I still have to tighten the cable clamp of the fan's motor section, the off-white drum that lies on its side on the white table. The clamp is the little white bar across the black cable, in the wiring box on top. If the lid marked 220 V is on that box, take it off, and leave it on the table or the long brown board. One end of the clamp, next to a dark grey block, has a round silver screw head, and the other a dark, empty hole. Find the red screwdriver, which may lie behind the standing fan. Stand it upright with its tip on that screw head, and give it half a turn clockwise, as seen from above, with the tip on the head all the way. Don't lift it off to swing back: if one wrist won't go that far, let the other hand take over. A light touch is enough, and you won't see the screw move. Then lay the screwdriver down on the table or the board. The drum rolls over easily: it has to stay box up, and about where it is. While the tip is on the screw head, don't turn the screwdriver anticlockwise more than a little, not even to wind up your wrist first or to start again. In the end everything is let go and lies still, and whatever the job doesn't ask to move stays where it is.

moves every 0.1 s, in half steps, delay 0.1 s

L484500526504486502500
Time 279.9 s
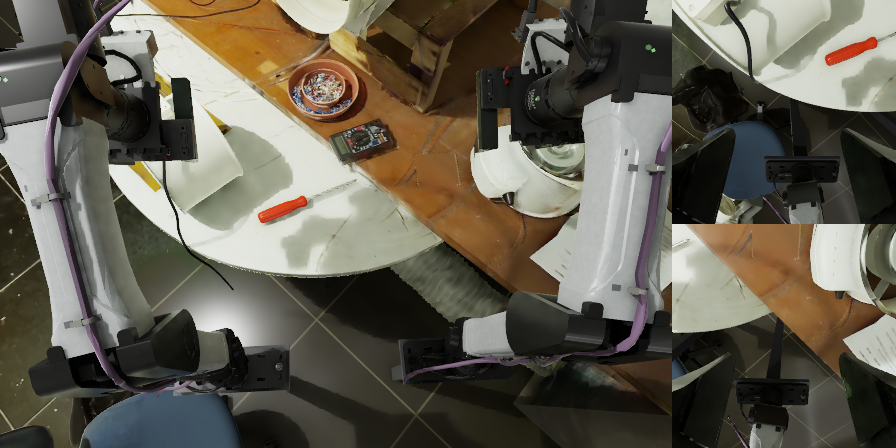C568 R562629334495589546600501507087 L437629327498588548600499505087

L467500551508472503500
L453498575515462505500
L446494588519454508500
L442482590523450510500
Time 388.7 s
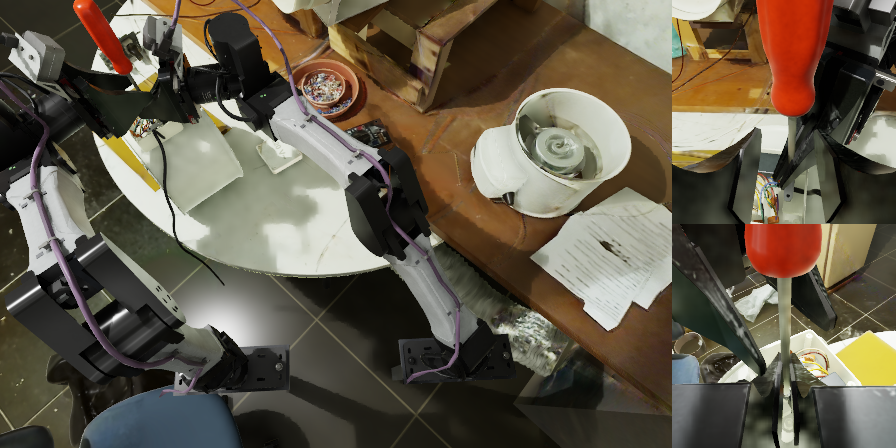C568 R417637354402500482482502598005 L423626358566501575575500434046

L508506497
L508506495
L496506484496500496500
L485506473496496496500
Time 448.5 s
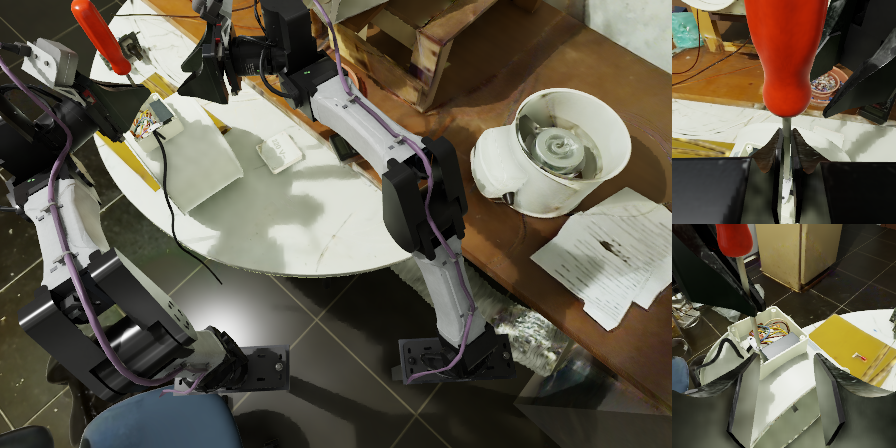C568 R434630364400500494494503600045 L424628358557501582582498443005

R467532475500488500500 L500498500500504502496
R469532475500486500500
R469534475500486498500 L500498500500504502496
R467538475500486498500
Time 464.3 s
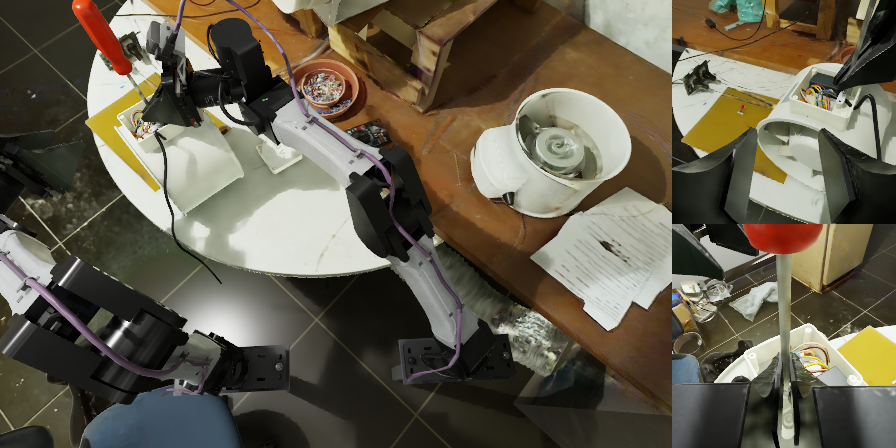C568 R418639354401501485485503599005 L395633339537501593593498463050

R496498504502510502496
R496498502502508502496
R498498502500506500496
R498498500500506500496
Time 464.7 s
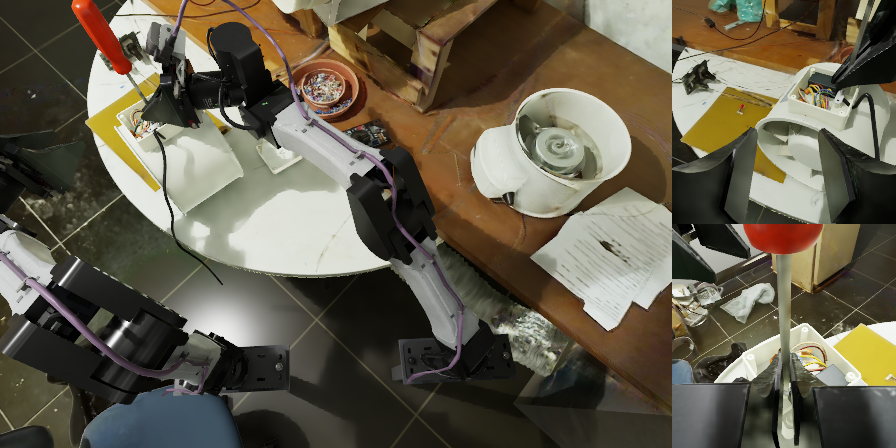C568 R417639355401501490490503599005 L395633339537501593593498463050

hold
R500498498500506500496
hold
R500498498500504500496
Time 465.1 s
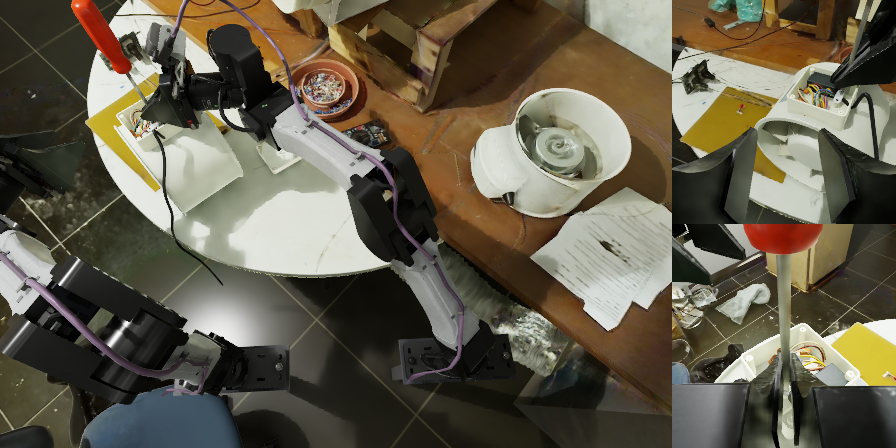C568 R417639355400501493493503600005 L395633339537501593593498463050

R500498498500504500496
hold
R500498498502504500496
R500498500502504500496
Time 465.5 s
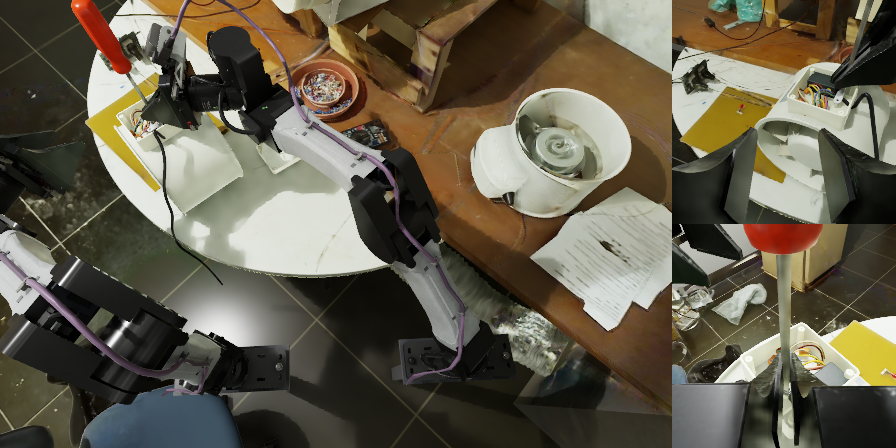C568 R417639355400501495495503600005 L395633339537501593593498463050

R500498500502506500496
hold
R498498500502506502496
hold
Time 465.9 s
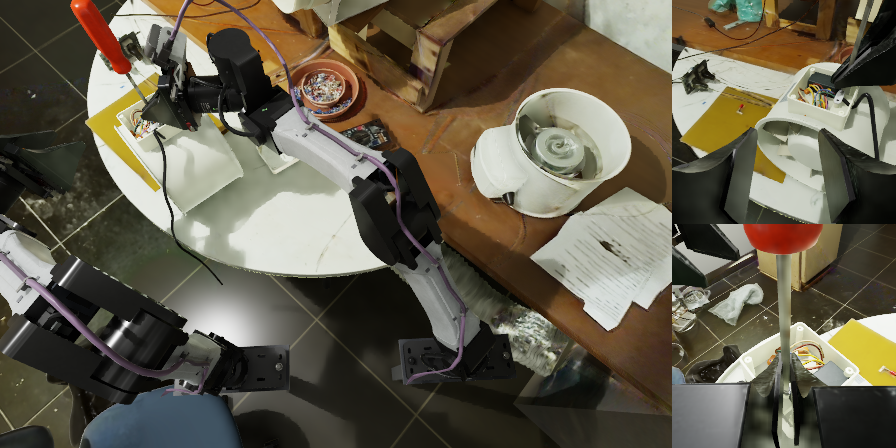C568 R417639355400501498498503600005 L395633339537501593593498463050

R498498500502506502496
hold
R498498500500506500496
hold
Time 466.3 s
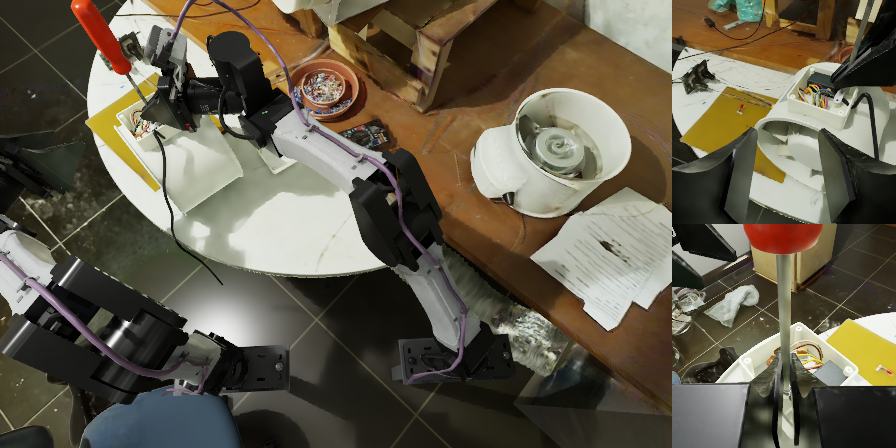C568 R417639355400501500500502600005 L395633339537501593593498463050

R500498500500506500496
R500498500500506500496
R500498500500506500496
R498498502500506500496
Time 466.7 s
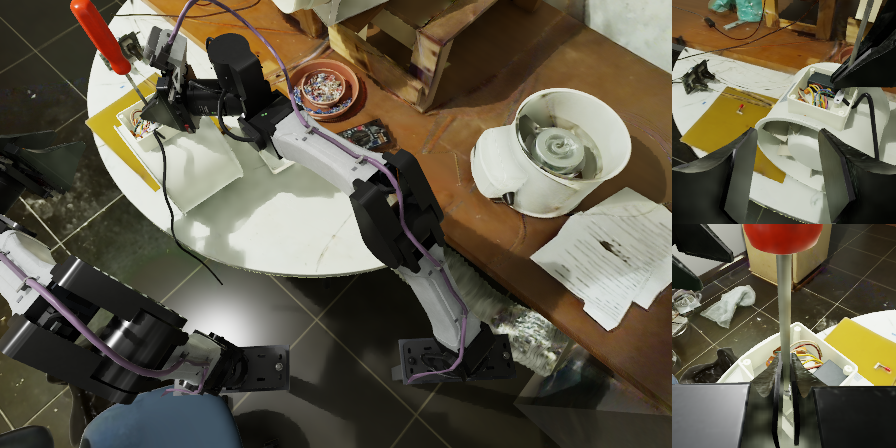C568 R417639355400501503503503600005 L395633339537501593593498463050

R500498502502506500496
R500498500502506502496
hold
hold
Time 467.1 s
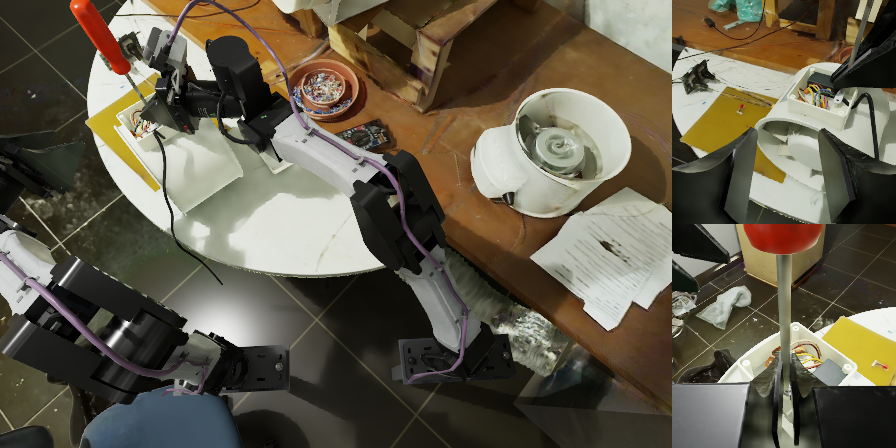C568 R417639355400501506506502600005 L395633339537501593593498463050

hold
hold
hold
hold
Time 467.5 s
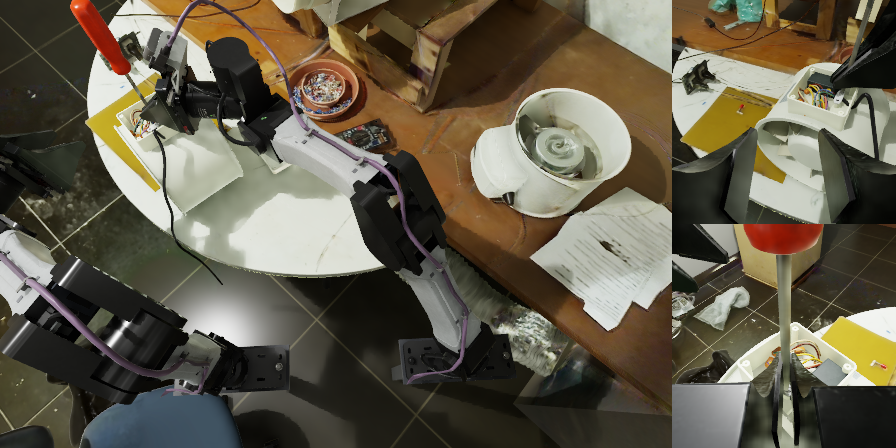C568 R417639355400501506506502600005 L395633339537501593593498463050

R500498500500504500496
hold
R500498502500506500496
hold
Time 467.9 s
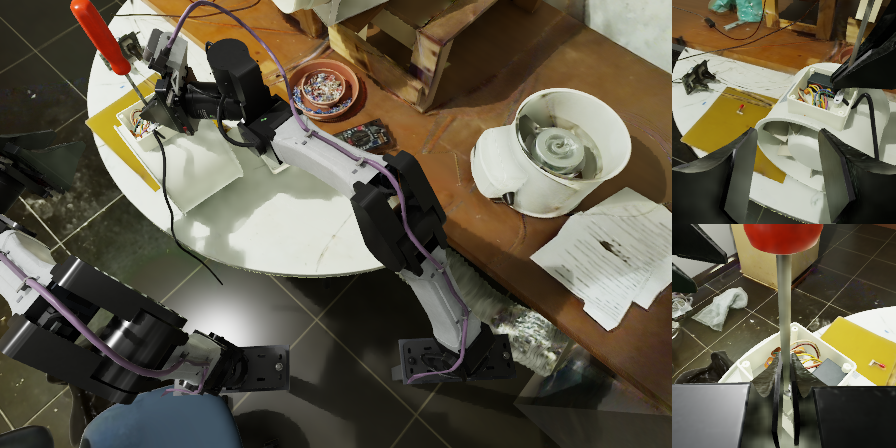C568 R417639355400501508508502600005 L395633339537501593593498463050

R500498502500506500496
hold
R500498502500506500496
hold
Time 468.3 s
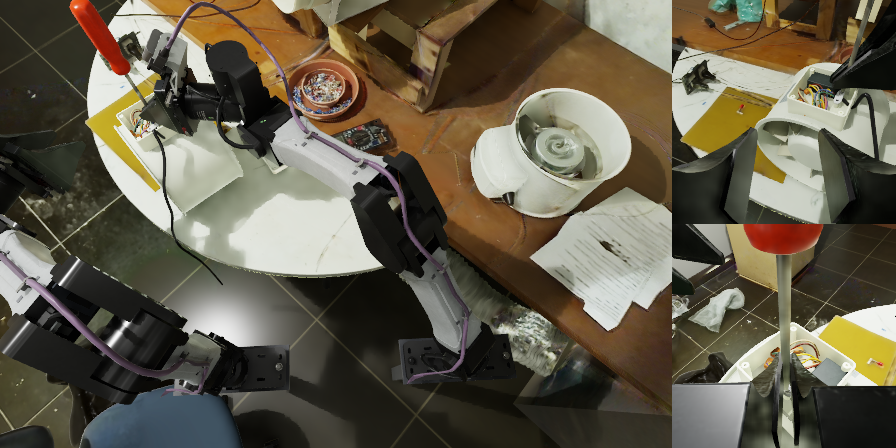C568 R417639355401501510510502599005 L395633339537501593593498463050

R502498502500506500496
R502498502500506500496
R502498502500506500496
R500498504500506500496
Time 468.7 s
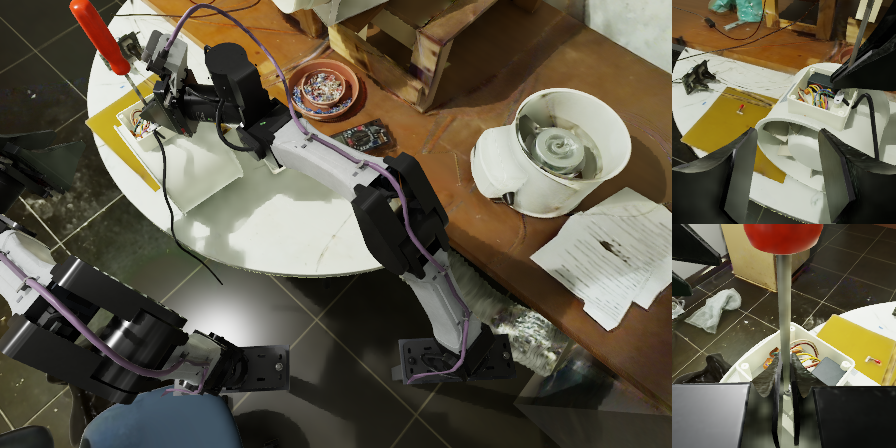C568 R417639355401501513513502599005 L395633339537501593593498463050

R500498502500506500496
R500498502500506500496
R502500502500506500496
R502498502500506500496
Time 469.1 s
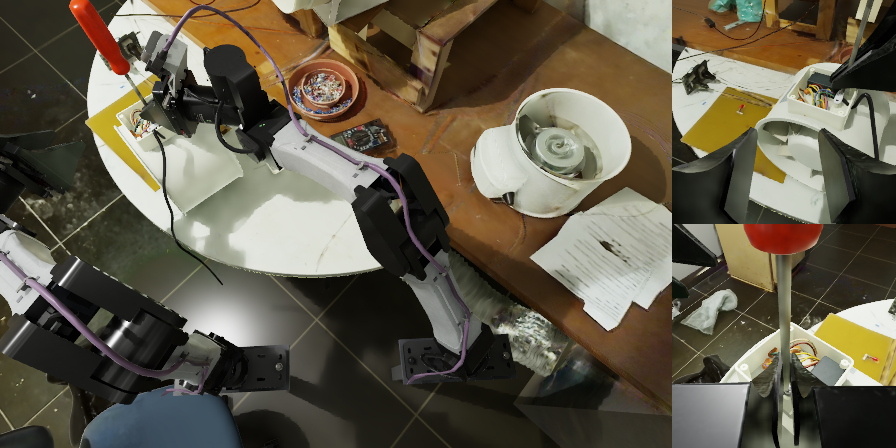C568 R417639356401502516516502599005 L395633339537501593593498463050

R502498502502506500496
hold
R500500502500506500496
R500498502500506500496
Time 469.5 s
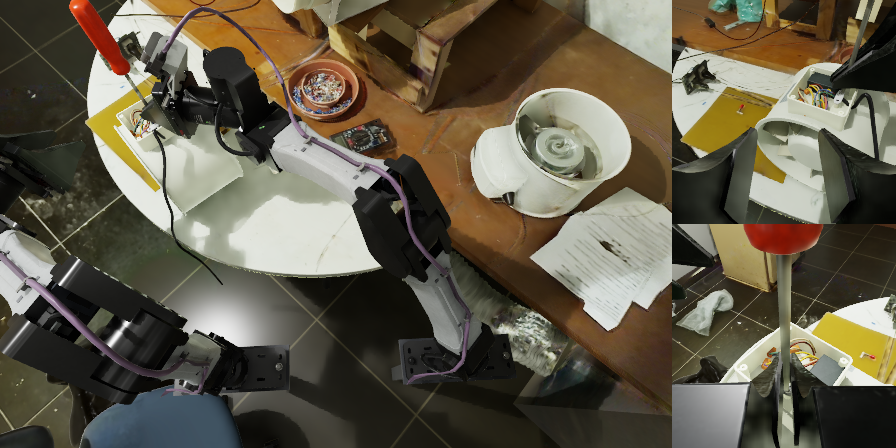C568 R417639356402502518518502598005 L395633339537501593593498463050

R500498502500506502496
R500500502500506502496
R500498502500506502496
hold
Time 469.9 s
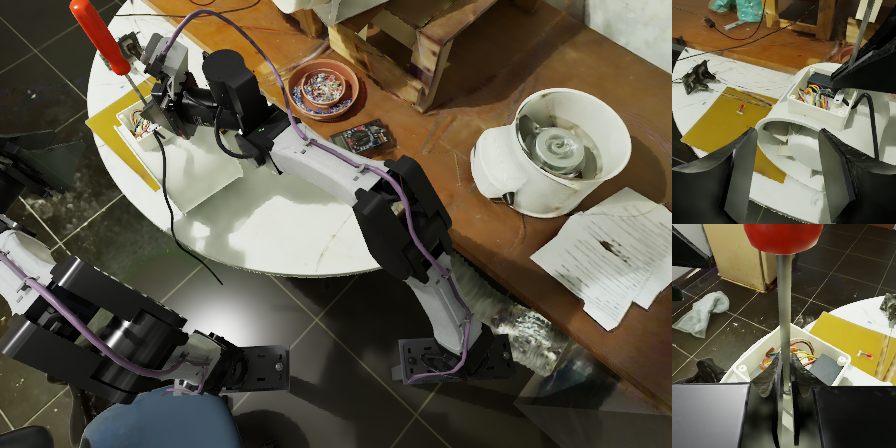C568 R417639356402502521521502598005 L395633339537501593593498463050

R500500502500506500496
R500500502500506500496
R500500502500506500496
hold
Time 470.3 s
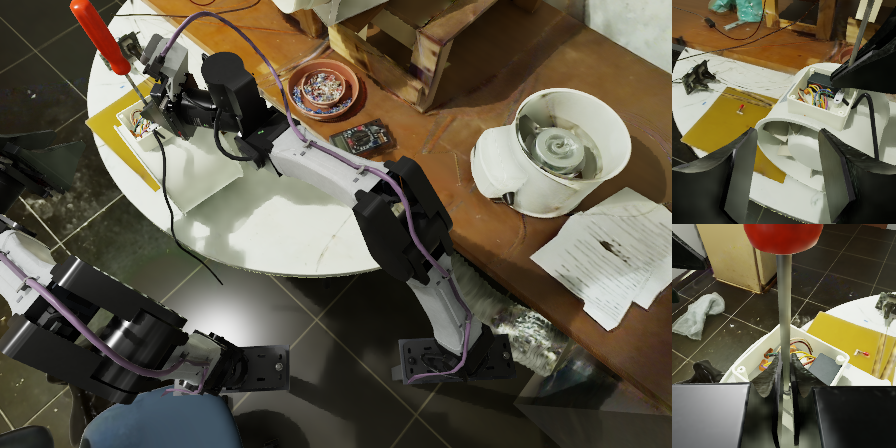C568 R417639356403502524524502597005 L395633339537501593593498463050

R500500500500506500496
hold
R500500500500506500496
hold
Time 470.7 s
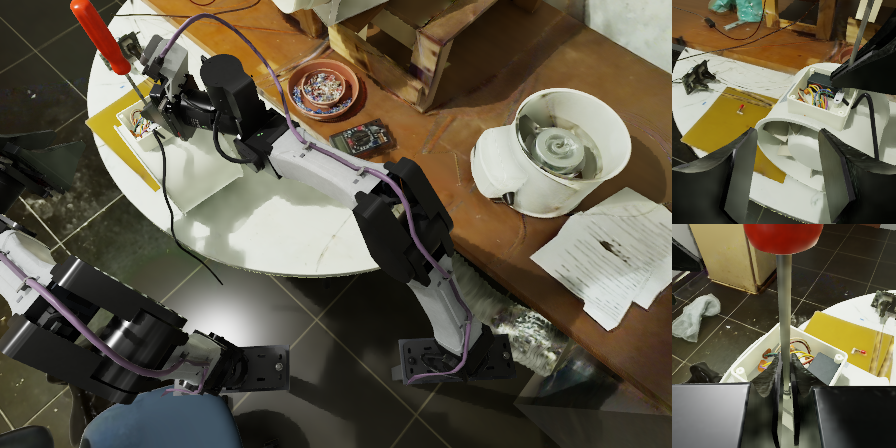C568 R417639356404502526526502596005 L395633339537501593593498463050

R500500500500506500496
hold
hold
hold
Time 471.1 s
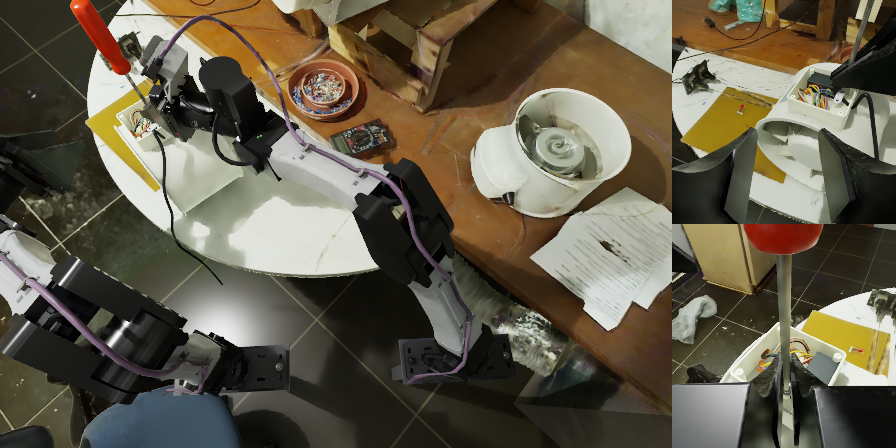C568 R417639357404502529529501596005 L395633339537501593593498463050

hold
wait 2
R500500498500502500496
hold
R500500500500504500496
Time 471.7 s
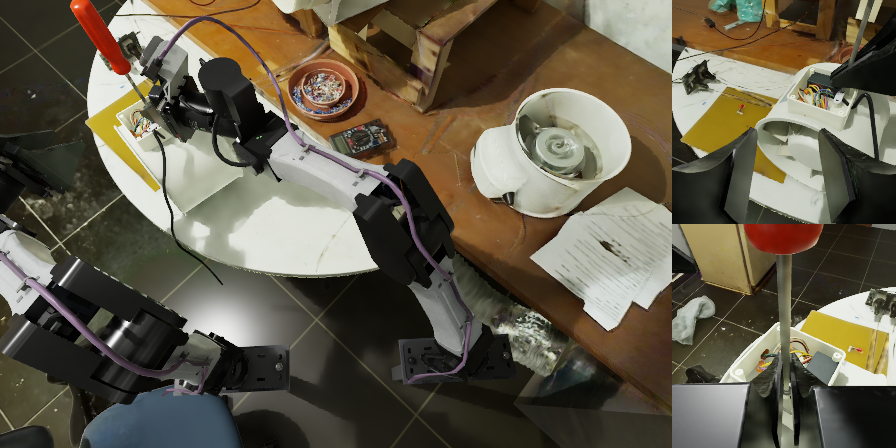C568 R417639357405502530530501595005 L395633339537501593593498463050

R500500500500504500496
R500500502500506500496
hold
R500500502500506500496
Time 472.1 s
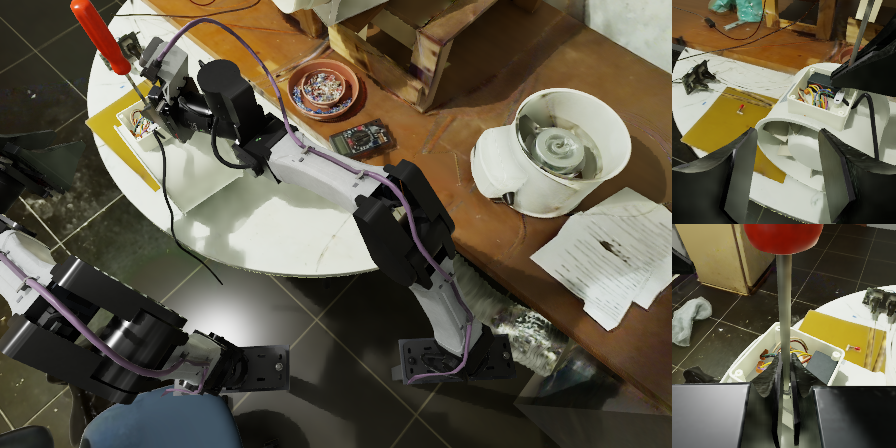C568 R417639357405502532532501595005 L395633339537501593593498463050

R500500502500506500496
R500500502500506500496
R500500502500506500496
hold
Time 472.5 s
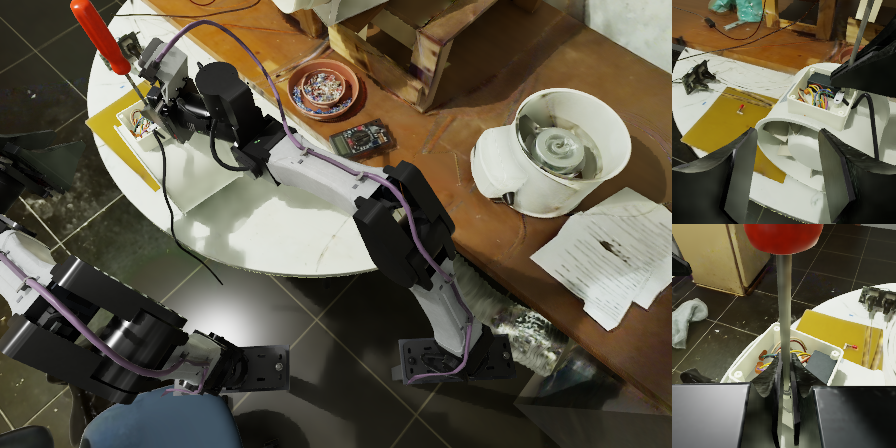C568 R417639357406502535535501594005 L395633339537501593593498463050

R500500502500506500496
R500500500500506500496
R500500502500506500496
R500500500500506500496
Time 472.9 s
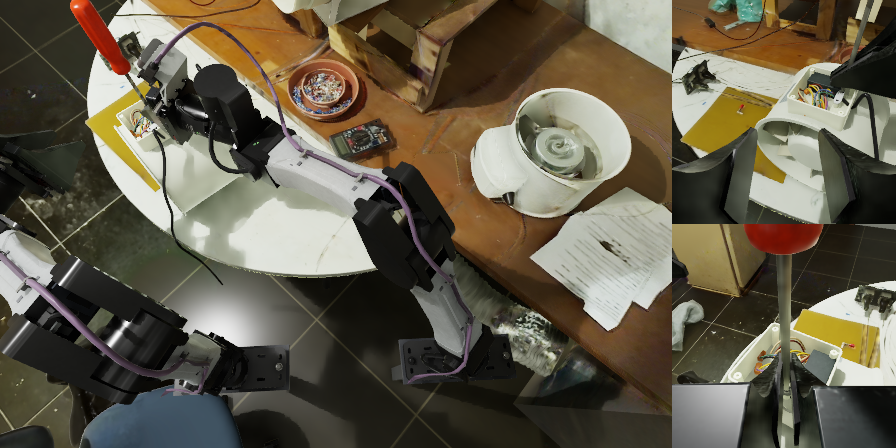C568 R417639357407502537537501593005 L395633339537501593593498463050

R500500500
R500500500500506500496
hold
R500500502500506500496
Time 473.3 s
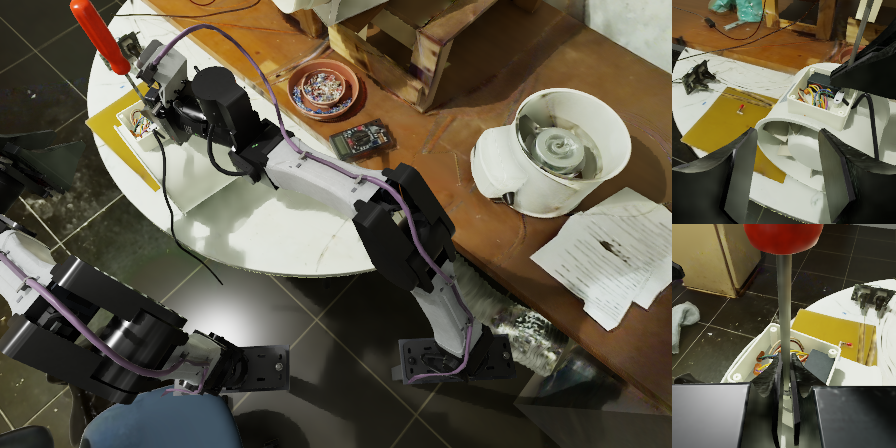C568 R417639357408502540540501592005 L395633339537501593593498463050

hold
R500500500500506500496
R502500500500506500496
R502502500500506500496
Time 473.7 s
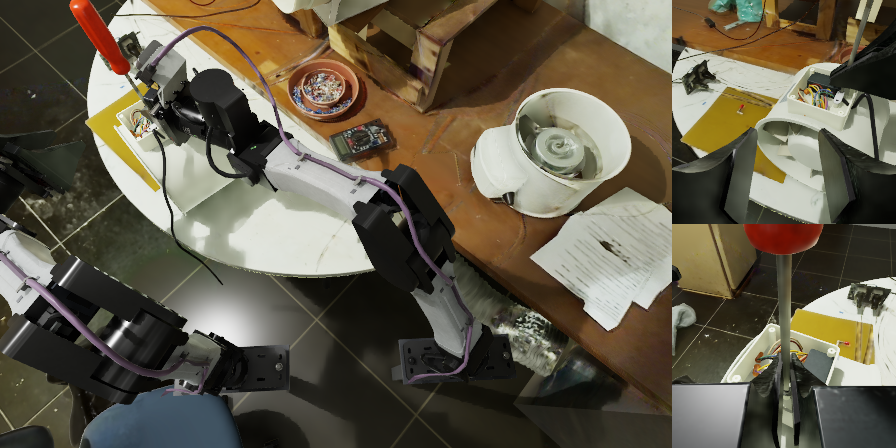C568 R417639357409502542542501591005 L395633339537501593593498463050

R500502502500506500496
hold
R500502502500506500496
hold
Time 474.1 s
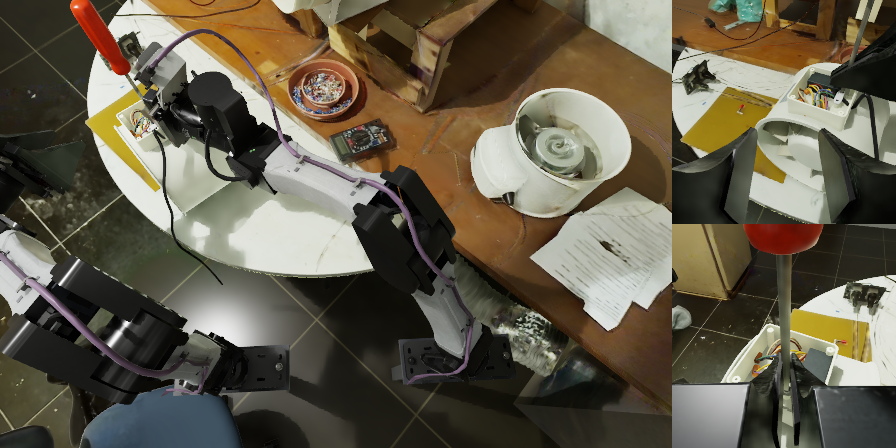C568 R417639357410502544544501590005 L395633339537501593593498463050

R500502502500506500496
R500502502500506500496
R500502502500506500496
R502500500500506500496
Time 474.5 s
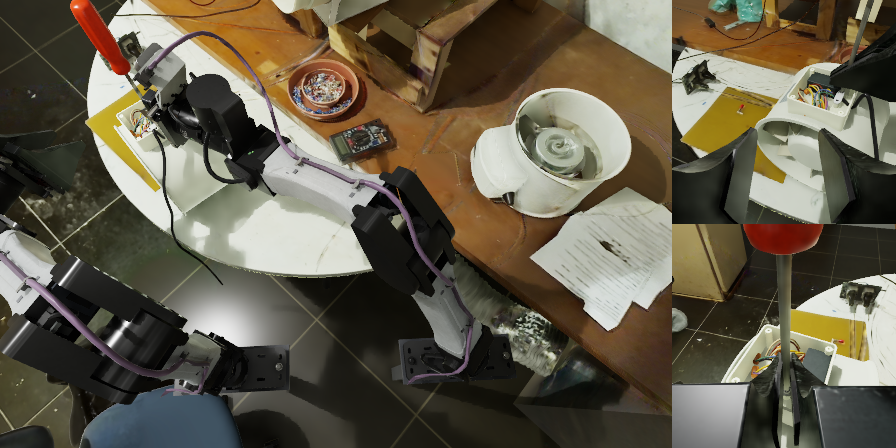C568 R417639358412501547547501588005 L395633339537501593593498463050

R502500500500506498496
R502500500500506498496
R500502502
R500502502500506498496
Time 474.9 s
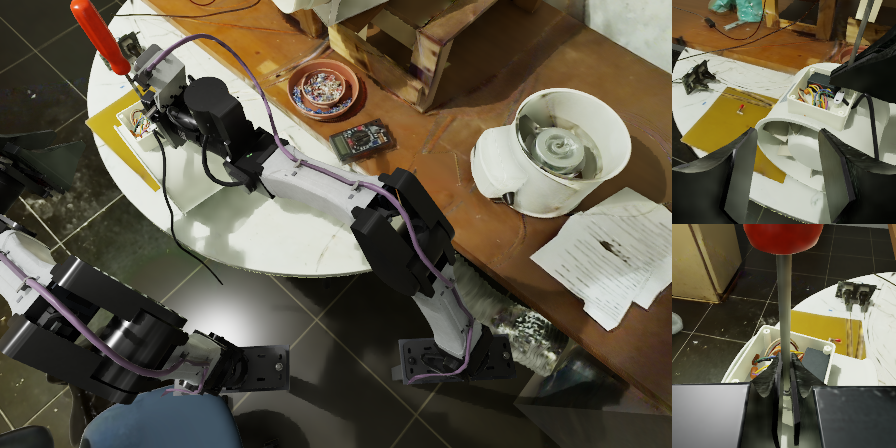C568 R417639358413501549549501587005 L395633339537501593593498463050

R500502500
hold
hold
hold
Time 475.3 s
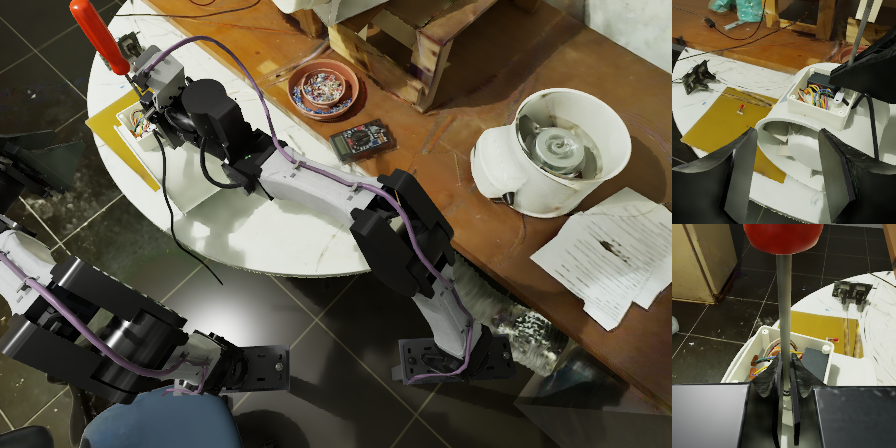C568 R417639358414501551551500586005 L395633339537501593593498463050

hold
R502502500
R502502500498502500496
R502502500498504500496
hold
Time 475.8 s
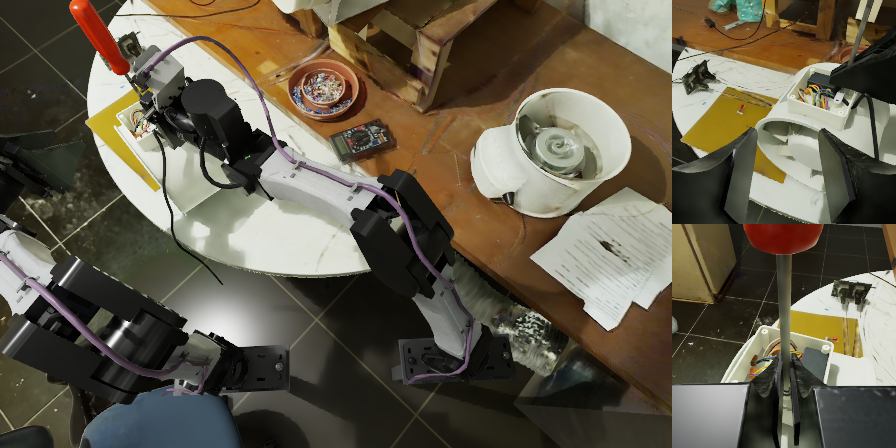C568 R417639358414502552552500586005 L395633339537501593593498463050

R500502500498506500496
hold
R500502500500506500496
R500502500
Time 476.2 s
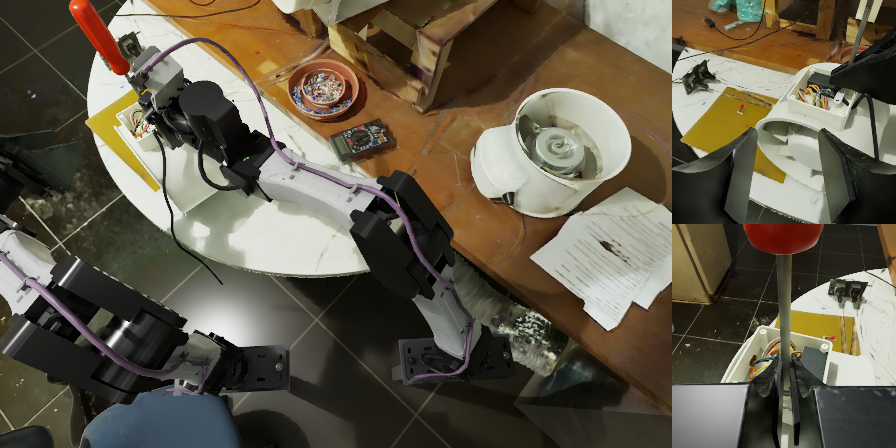C568 R418639358416502554554500584005 L395633339537501593593498463050

R500502500500506500496
R500502500500506500496
R500502500500506500496
R500502500500506500496
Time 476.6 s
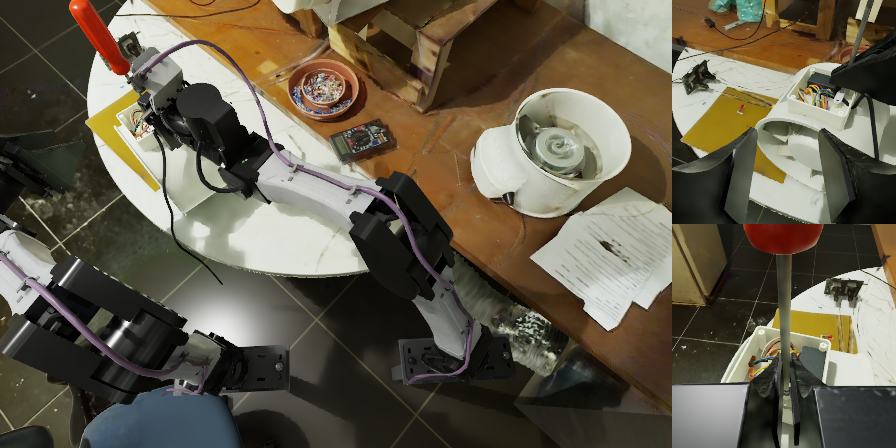C568 R418639358417502556556500583005 L395633339537501593593498463050

hold
R500502500500506500496
hold
R500502500500506500496
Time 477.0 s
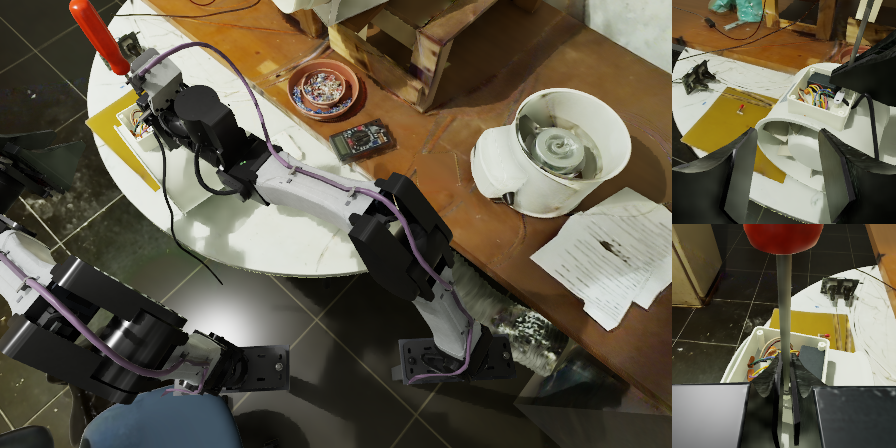C568 R418639358419502559559500581005 L395633339537501593593498463050

hold
R500502500500506500496
hold
R500502502500506500496
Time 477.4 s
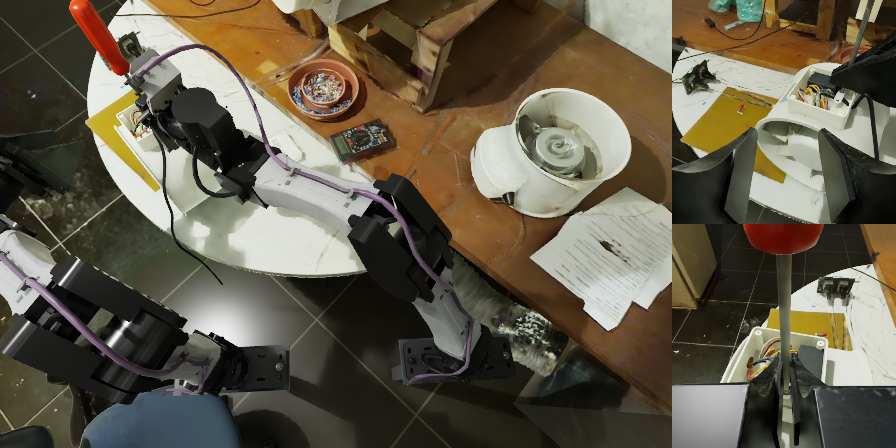C568 R418639358421502561561500579005 L395633339537501593593498463050

hold
R500502500500506500496
hold
R500502502500506500496
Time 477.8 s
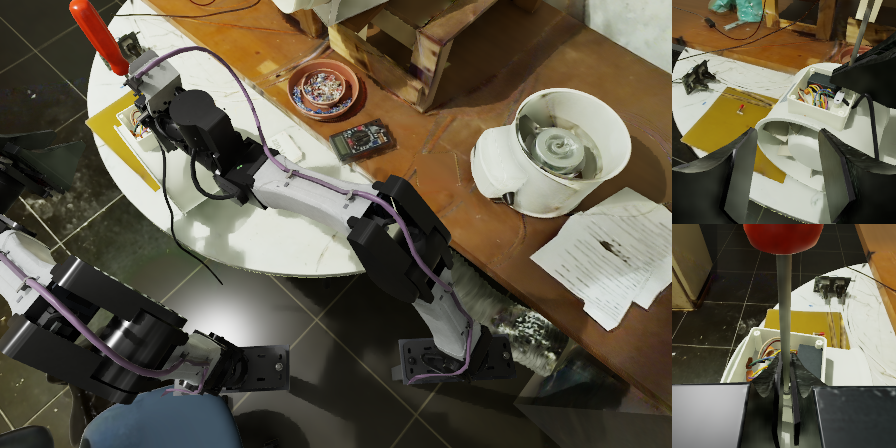C568 R418639358422502563563500578005 L395633339537501593593498463050

hold
R498502500500506500496
R498502502500506500496
R498504502500506500496
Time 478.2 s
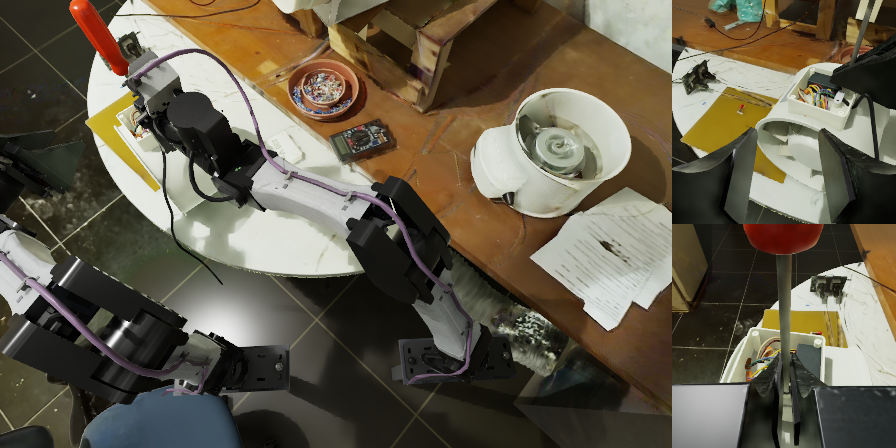C568 R418639358424502565565500576005 L395633339537501593593498463050

R498504502500506500496
R498502502500506502496
R498502502500506500496
R498502502
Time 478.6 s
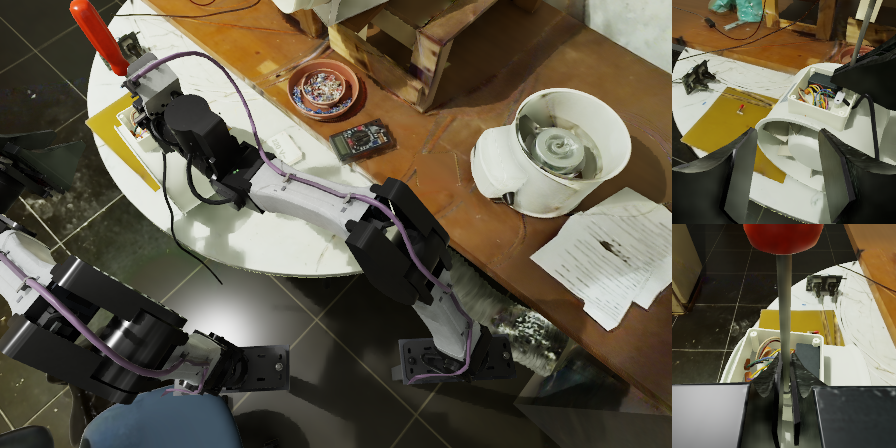C568 R418639358426502567567500574005 L395633339537501593593498463050

R498502502500506502496
R496502502500506500496
R496502502500506500496
R496502502500506500496
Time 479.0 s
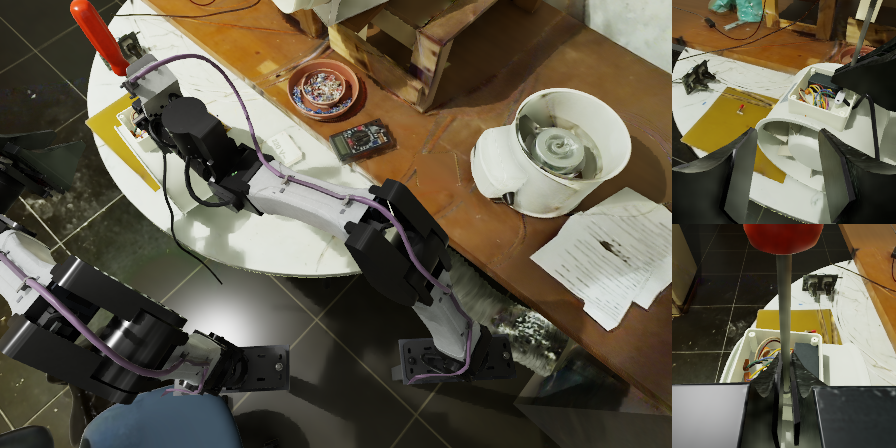C568 R419639358428502569569500572005 L395633339537501593593498463050

R496502504
R496502504
R494502503
R494502503
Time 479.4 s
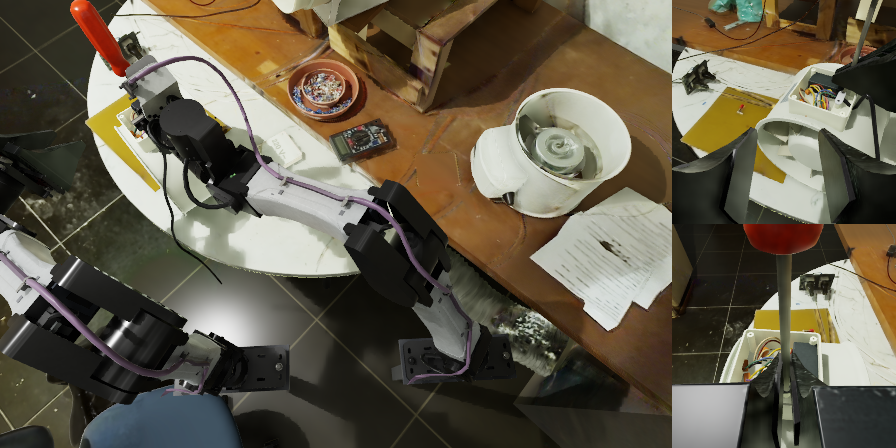C568 R419639358429502570570500571005 L395633339537501593593498463050

R494502503
R494502503
R494502503
R494502503
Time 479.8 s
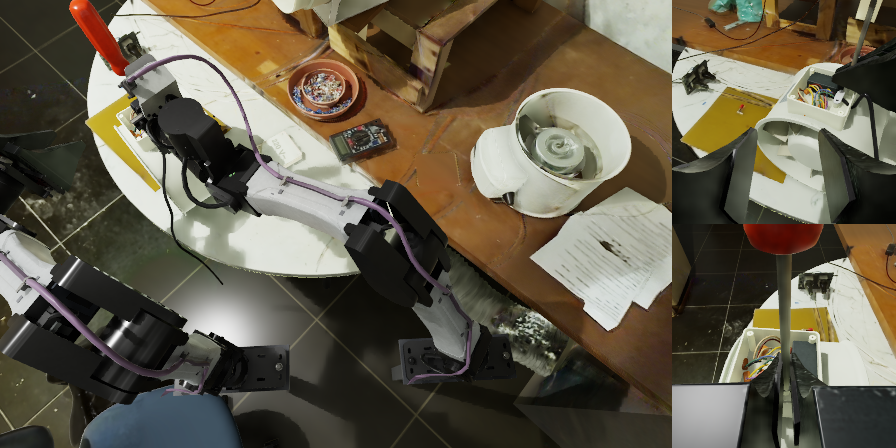C568 R419639358429503571571499571005 L395633339537501593593498463050

R496502502
hold
hold
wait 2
R496500502
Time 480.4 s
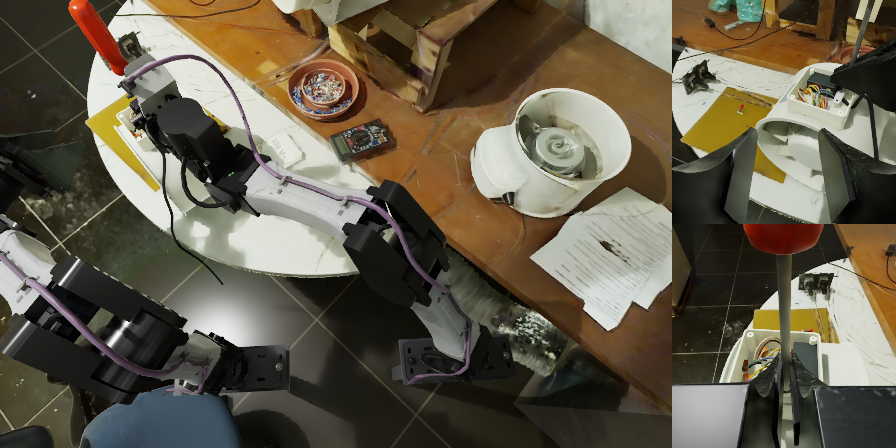C568 R418639359429502571571500571005 L395633339537501593593498463050

hold
hold
hold
hold
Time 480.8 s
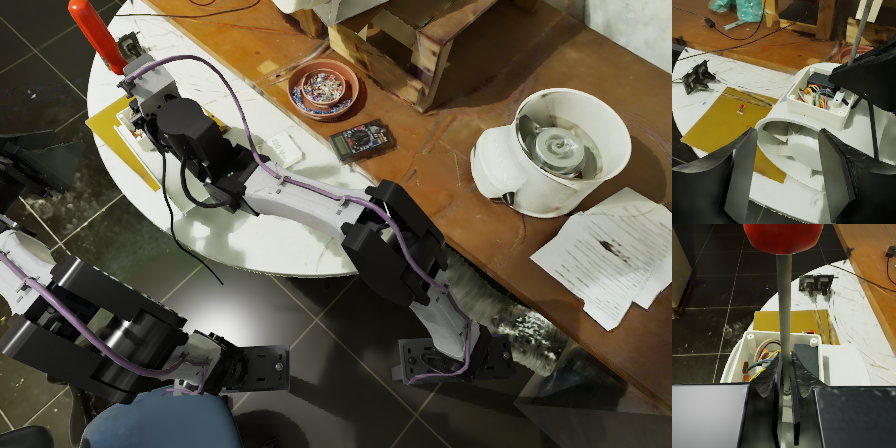C568 R418639359429502571571500571005 L395633339537501593593498463050

hold
R500500500500502500496
R500502500500504500496
R502502502
R502502502500506500496
R502502500500508500496
R502502500500508500496
R502502500500508500496
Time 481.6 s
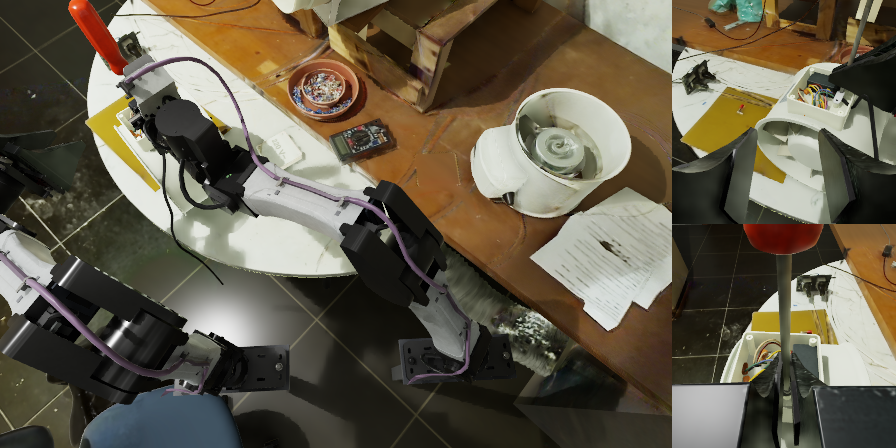C568 R418639359431501573573500569005 L395633339537501593593498463050

R502502502500506500496
R502502502500506500496
hold
R500502502500506500496
